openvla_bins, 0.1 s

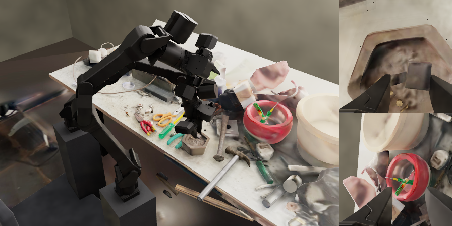R 128 -103 931, 79 32 52, -40 92 5, 24. L 105 75 1233, 23 85 48, -52 52 -68, 25. Camera 872, 0 -80 -59

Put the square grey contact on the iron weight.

128 128 128 128 128 128 74 129 130 129 128 128 128 0
